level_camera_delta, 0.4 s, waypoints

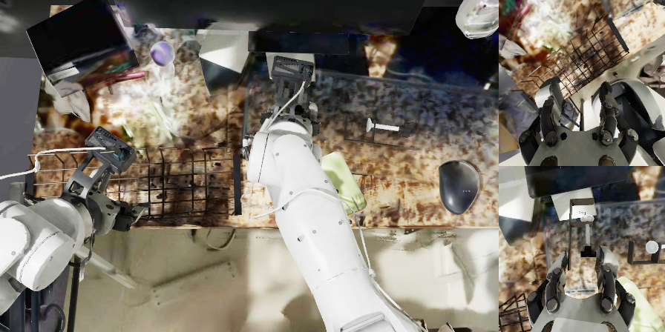R 80 1008 430, 12 74 66, 98 1 -19, 53. L -202 919 245, 31 82 48, 84 0 -54, 66. Camera 1055, 0 95 31, 100 0 0

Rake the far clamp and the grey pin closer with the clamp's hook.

R495510470500500500460 L501499500500500500501
